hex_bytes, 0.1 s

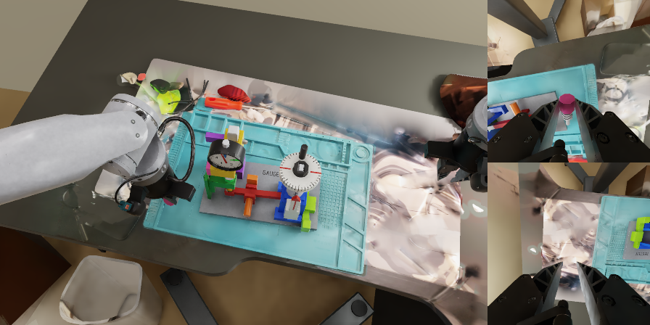R 367 621 306, 1 100 2, -99 0 16, 21. L -142 697 304, 12 99 5, -92 9 39, 22. Camera 790, 0 88 48, 100 0 0

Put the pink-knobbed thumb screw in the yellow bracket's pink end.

800800800800800800B9C7D38117C082F8068DEFFF
